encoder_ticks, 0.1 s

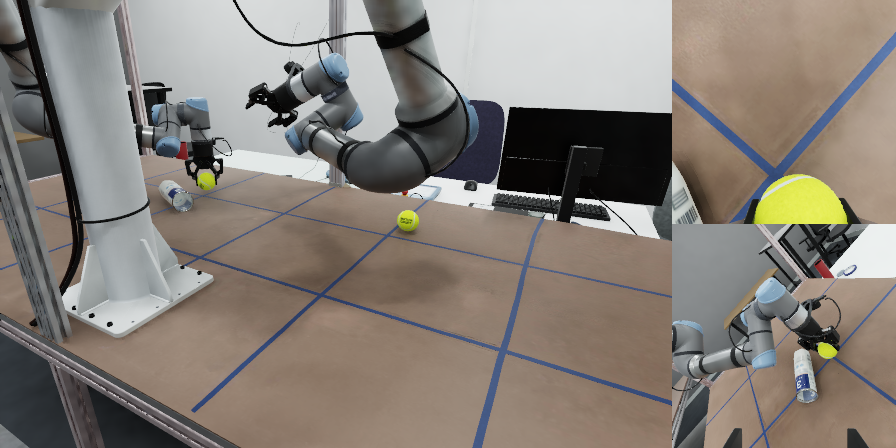R joints 47 -50 86 -12 135 66, 493 -7 352, 1 88 -48, 66 -36 -65, 87. L joints -53 -121 -77 -106 -125 -90, 615 368 53, 0 0 -100, 66 -76 0, 68. Camera -507 -817 520, 81 44 -38, 48 -88 1
2587,1483,3028,1912,3579,2801,87,1446,676,1170,848,631,1027,68

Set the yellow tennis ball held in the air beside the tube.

2587,1483,3028,1912,3579,2801,88,1444,678,1171,848,627,1031,28
